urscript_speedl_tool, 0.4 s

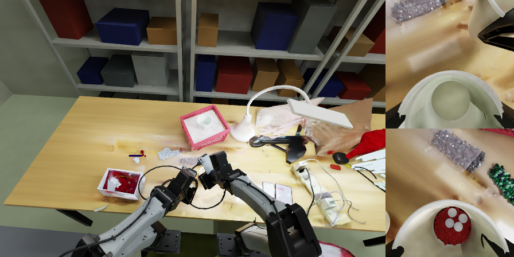R 81 793 376, -35 83 44, 79 0 62, 65. L -12 794 314, 23 83 50, 90 1 -43, 65. Camera 878, 2 77 64, 100 -3 0

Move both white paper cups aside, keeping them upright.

speedl(in_tool([-0.077, 0.120, -0.057, -0.15, 0.00, 0.21]), a=5) # right
rq_move(88) # right
speedl(in_tool([-0.026, -0.108, -0.016, 0.15, 0.01, -0.23]), a=5) # left
rq_move(90) # left
